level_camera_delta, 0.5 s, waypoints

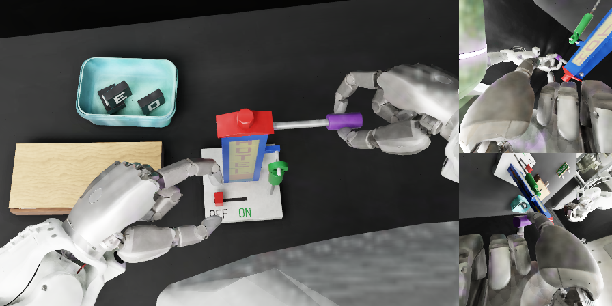R 148 626 247, -62 79 -2, 4 0 -100, 17, tips -43 -83 195, -42 -108 196, -24 -79 96, -4 -83 91, 16 -88 80. L -19 600 135, 91 40 10, 1 -27 96, 34, tips -46 73 198, -45 115 197, -25 76 99, -5 79 94, 14 82 84. Camera 871, 0 95 31, 100 0 0

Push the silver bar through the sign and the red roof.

R496499500500499499493i500500500l500500500 L500500500500500500502t500501500i500499500
